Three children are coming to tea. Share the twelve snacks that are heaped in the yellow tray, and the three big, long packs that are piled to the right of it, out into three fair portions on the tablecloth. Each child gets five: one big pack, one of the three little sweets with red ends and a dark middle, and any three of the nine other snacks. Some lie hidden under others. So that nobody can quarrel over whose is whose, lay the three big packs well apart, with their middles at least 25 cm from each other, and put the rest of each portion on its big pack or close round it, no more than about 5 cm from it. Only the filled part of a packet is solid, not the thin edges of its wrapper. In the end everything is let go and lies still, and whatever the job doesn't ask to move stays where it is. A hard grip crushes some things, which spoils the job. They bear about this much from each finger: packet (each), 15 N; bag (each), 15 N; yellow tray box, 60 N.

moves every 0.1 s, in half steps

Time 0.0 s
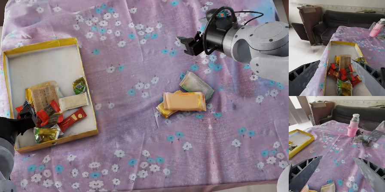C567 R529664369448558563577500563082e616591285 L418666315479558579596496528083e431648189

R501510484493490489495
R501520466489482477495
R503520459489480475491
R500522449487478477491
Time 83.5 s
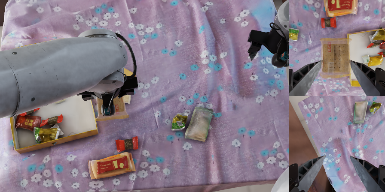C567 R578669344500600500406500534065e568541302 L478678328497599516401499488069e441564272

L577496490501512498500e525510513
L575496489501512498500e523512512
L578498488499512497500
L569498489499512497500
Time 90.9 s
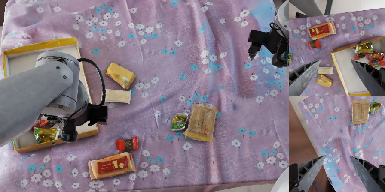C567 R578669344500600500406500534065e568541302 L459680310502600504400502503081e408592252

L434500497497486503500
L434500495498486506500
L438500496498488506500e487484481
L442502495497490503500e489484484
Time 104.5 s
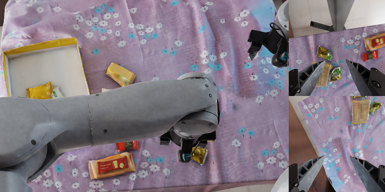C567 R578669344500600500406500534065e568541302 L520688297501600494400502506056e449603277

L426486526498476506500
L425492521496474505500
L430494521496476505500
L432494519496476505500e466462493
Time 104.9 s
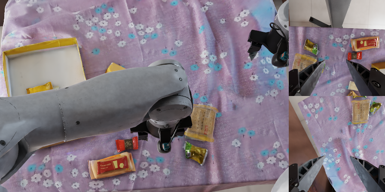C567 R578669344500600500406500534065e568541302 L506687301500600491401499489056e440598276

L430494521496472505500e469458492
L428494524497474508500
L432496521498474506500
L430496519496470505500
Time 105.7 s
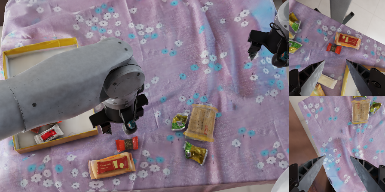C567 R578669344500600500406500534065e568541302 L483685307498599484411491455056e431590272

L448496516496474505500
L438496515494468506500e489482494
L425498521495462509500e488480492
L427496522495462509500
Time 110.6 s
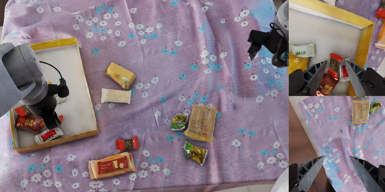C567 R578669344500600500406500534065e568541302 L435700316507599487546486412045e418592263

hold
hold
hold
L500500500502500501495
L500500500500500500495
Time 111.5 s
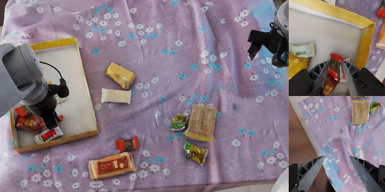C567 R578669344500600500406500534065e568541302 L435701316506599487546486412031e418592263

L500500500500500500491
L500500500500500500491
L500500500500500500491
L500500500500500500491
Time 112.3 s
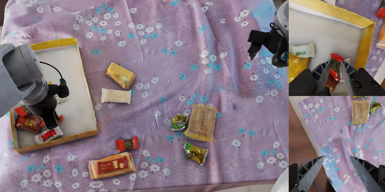C567 R578669344500600500406500534065e568541302 L435701316506599488546486412024e418592263

hold
hold
L500478500
L502458501
L527438515502502501500
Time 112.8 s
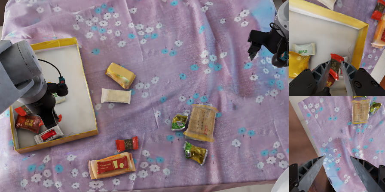C567 R578669344500600500406500534065e568541302 L435696316506599487546486412024e417589263

L554430527504506499500
L571450534505512497500
L571476534504514499500
L559492524502512501500
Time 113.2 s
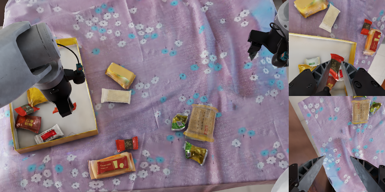C567 R578669344500600500406500534065e568541302 L448688321506599489539488409024e422584266

L561498525504514499500
L564502528504518499500
L554502522504516499500
L554502522504518499500
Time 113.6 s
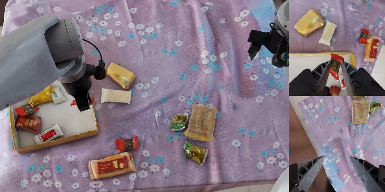C567 R578669344500600500406500534065e568541302 L459688326505599491529490405024e429585271

L561502527507524498500
L549502518504518499500
L546502520504520499500
L555504525507528498500
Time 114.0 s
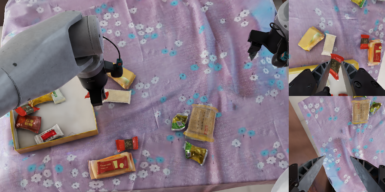C567 R578669344500600500406500534065e568541302 L468688330505600494516493402024e434586274

L566506524507532498500e540516518
L564506524507532498500
L562506523507532498500
L557508524509532499500
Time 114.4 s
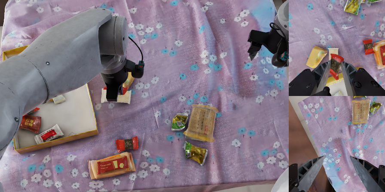C567 R578669344500600500406500534065e568541302 L482689335505600499489499401024e444589277

L552512522506530500500
L547516518506528500500
L543520517506524500500
L541522516506522500500
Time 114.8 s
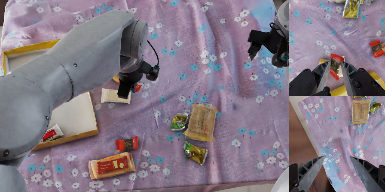C567 R578669344500600500406500534065e568541302 L491692339506600502470504405024e452592279

L537524515504520499500
L533524513504516499500
L518516508502508501500e515526501
L513516504500506500500e509528499
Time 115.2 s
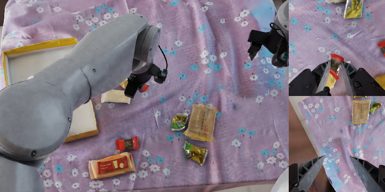C567 R578669344500600500406500534065e568541302 L496696341505600504461506408024e457596280

L514520503
L512520502501502498500
L508512501
L504510501
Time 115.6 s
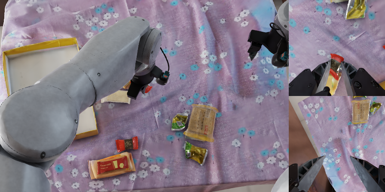C567 R578669344500600500406500534065e568541302 L498699342507600504460506409024e459600280

L501514503
L500516500
L500516500
L500514500
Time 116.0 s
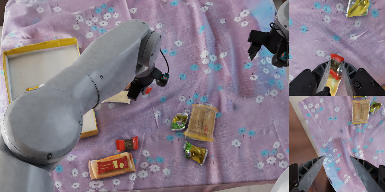C567 R578669344500600500406500534065e568541302 L498702342507600504460506409024e460602279

L500508500e499516497
Le497512497
hold
hold
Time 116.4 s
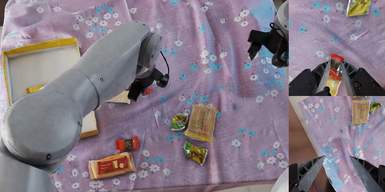C567 R578669344500600500406500534065e568541302 L498703342507600504460507409024e460604279

hold
hold
L499500502500500500526
L499498502500500500526
L502498501500502500516
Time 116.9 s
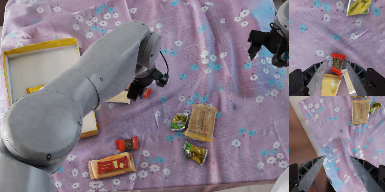C567 R578669344500600500406500534065e568541302 L497703342506600504460506409047e460604279

L503496499
L502476501
L497454501
L463436502502496501500
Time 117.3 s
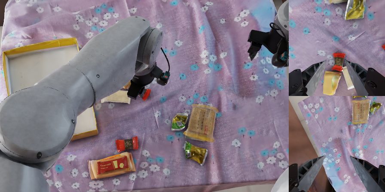C567 R578669344500600500406500534065e568541302 L497697341506600504459506409049e456600279

L432430500502494501500
L411430502500490500500e415458484
L410436499500488500500e420466480
L418456500500484500500
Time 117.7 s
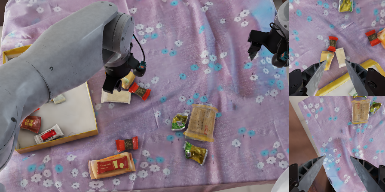C567 R578669344500600500406500534065e568541302 L483686341506600504465506407049e442592277

L422470499499484502500
L446482499498488499500
L444490498498486499500
L435494497499482502500
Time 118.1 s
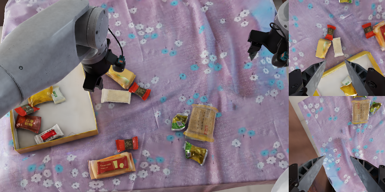C567 R578669344500600500406500534065e568541302 L470682340505600504474505404049e435589274

L448496499499486502500
L450498498497484501500
L438500496497478501500
L425502496499474502500
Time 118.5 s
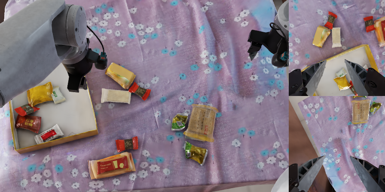C567 R578669344500600500406500534065e568541302 L457682340503600503489503401049e429589271

L429502497497474501500
L435502497497472501500
L438504496497472501500
L441504495497474501500
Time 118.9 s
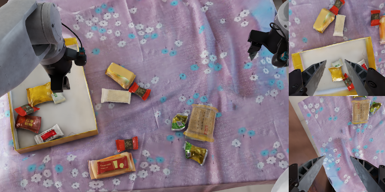C567 R578669344500600500406500534065e568541302 L444682339502600502508502400049e425589268

L442504495497474501500
L446504497497476501500
L449504495497478501500
L453504495497480501500
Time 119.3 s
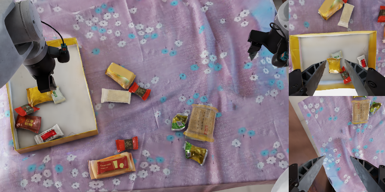C567 R578669344500600500406500534065e568541302 L434682339501600501524501403049e423590267

L457502496497482501500
L472502497498490499500
L475502498498492499500
L476504496498492499500
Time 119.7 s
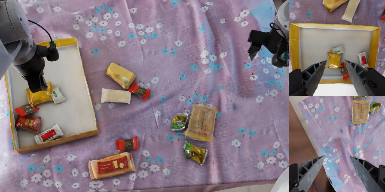C567 R578669344500600500406500534065e568541302 L429683338501600500531500405049e422591266

L476502496500492500500
L484502497
L485502499
L487502500
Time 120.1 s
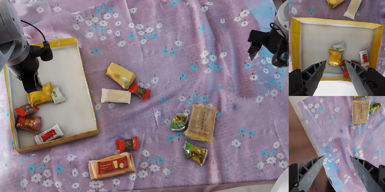C567 R578669344500600500406500534065e568541302 L425683338501600500534500406049e422592266

L484502497497498501500
L484502497
L485502499500498500500
L492502499
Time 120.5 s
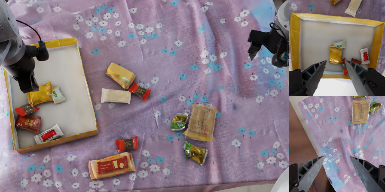C567 R578669344500600500406500534065e568541302 L422683338500600499535499406049e422592266

L496502499
hold
hold
L498516499500502500520
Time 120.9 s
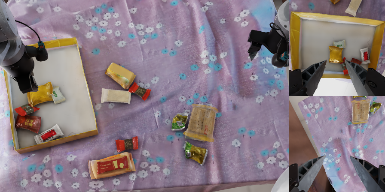C567 R578669344500600500406500534065e568541302 L422683338500600500535500406053e422592266

L497530501500502500520
L500540500500502500511
L500542500
L501542498
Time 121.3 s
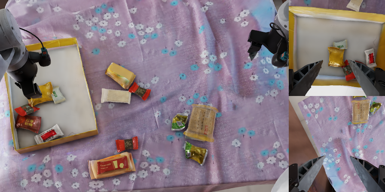C567 R578669344500600500406500534065e568541302 L422691338501600500534500406068e423597267

L500538500
L500524500
L498520499
L498520499
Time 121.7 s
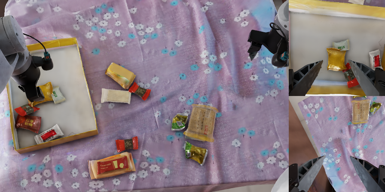C567 R578669344500600500406500534065e568541302 L422696338501600500535500406068e425600268

L501522498
L500514500
L500512500
L500512500
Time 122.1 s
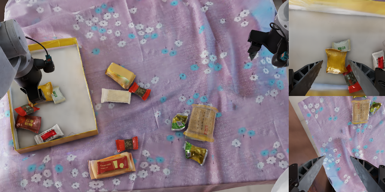C567 R578669344500600500406500534065e568541302 L422698338501600500535500406068e426602268

L500516500
L500516500
L500512500
L500504500
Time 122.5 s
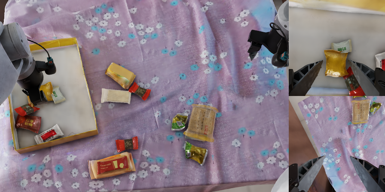C567 R578669344500600500406500534065e568541302 L422701338501600500535500406068e428604268

hold
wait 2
L498500499499502502495
L498500499499502502495
L502500501500502500491
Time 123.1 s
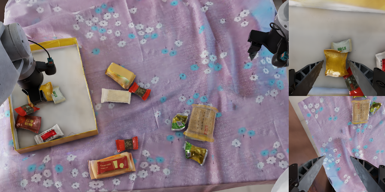C567 R578669344500600500406500534065e568541302 L422701338500600500534500406063e428604269

L500500500500500500491
L500500500500500500491
L500500500500500500491
L500500500500500500491
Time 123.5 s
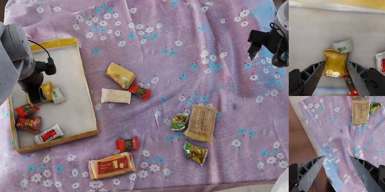C567 R578669344500600500406500534065e568541302 L422701338500600500534500406051e428604269

L500500500500500500491
L500500500500500500491
L500500500500500500495
L500500500500500500495
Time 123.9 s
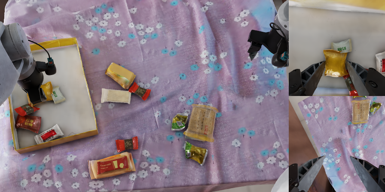C567 R578669344500600500406500534065e568541302 L422701338500600500534500406050e428604269

L502478501500500500495
L502454501500500500506
L528432511502504501500
L559424520502508501500
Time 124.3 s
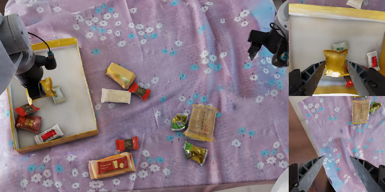C567 R578669344500600500406500534065e568541302 L424694338499600499533500406050e425599268

L575440523503516499500
L570460524503518499500
L554478516502514501500
L558486517502518501500
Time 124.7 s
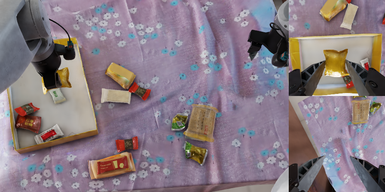C567 R578669344500600500406500534065e568541302 L437685342500600500523500403050e428593270

L565492520504524501500
L552494515502518501500
L552496515502522501500
L559498520504530501500
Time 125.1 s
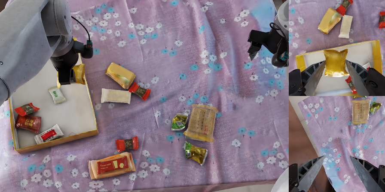C567 R578669344500600500406500534065e568541302 L450684346499600502505502400050e434593274

L544500513504522501500
L540502511504522501500
L550502515504530501500
L564504517504536501500
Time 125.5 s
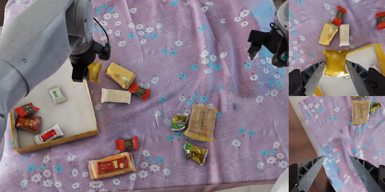C567 R578669344500600500406500534065e568541302 L460684348499600505485505401050e440593276

L559508518504536501500
L556514515504536501500
L553516512504534501500
L547520510504530501500
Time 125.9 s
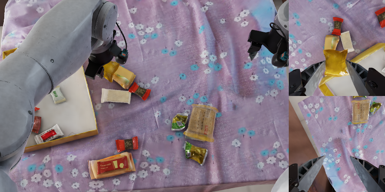C567 R578669344500600500406500534065e568541302 L471686352500600508460508409050e447594278

L543522510502528501500
L539526509501524503500
L535526510501518503500
L522518503500510500500
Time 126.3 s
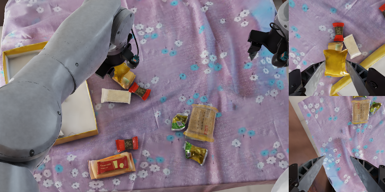C567 R578669344500600500406500534065e568541302 L479690354501600509446508416050e455598279

L512518502500506500500e511522497
L509522503502506501500
L517524499
L511514499
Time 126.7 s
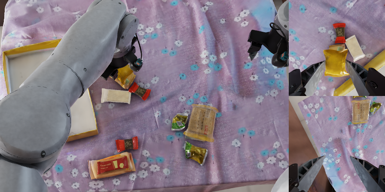C567 R578669344500600500406500534065e568541302 L481694354501599510443509418050e457602279

L502512501
L500514500
L501518498
L501518498
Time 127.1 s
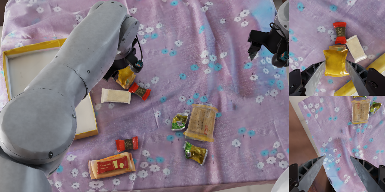C567 R578669344500600500406500534065e568541302 L481696354501599510443509418050e459603279

L501518498
L498510499
L501504498
hold
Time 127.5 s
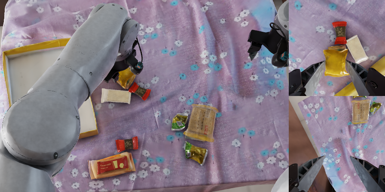C567 R578669344500600500406500534065e568541302 L481698354501599510443509418050e460605279

hold
hold
hold
L497500501500500500514
L497500501500500500513
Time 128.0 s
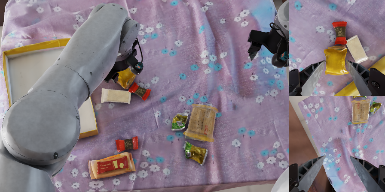C567 R578669344500600500406500534065e568541302 L481698354501599510443509418055e460605279

L498500499500500500508
L501498498
L498476499
L497454501
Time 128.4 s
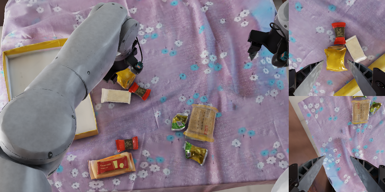C567 R578669344500600500406500534065e568541302 L481697354500600510443508418062e458603279

L468442489500492500500
L439440475500486500500
L423454472499484502500
L431470473497482501500
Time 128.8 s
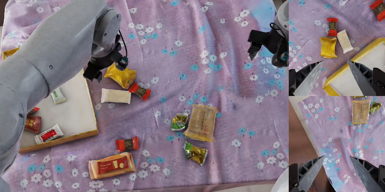C567 R578669344500600500406500534065e568541302 L469686349498600509452507413062e443594277

L453484478497486501500e451492483
L450488479499482502500e454496480
L446494471498476499500
L455496476497482501500
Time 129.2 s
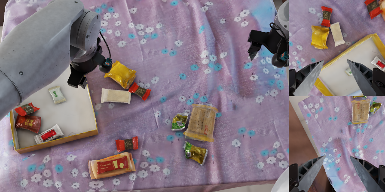C567 R578669344500600500406500534065e568541302 L458684345496600508464506407062e433592273

L454494480497480501500
L446496473497472503500
L434496471497464503500
L440498471497464503500
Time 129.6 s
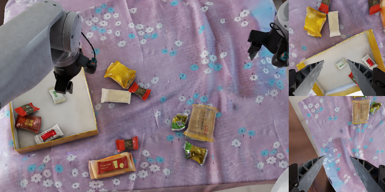C567 R578669344500600500406500534065e568541302 L447684340492600505485503401062e427591270

L443498475496464505500
L448498474496462505500
L449498476497462503500
L451498477497464503500
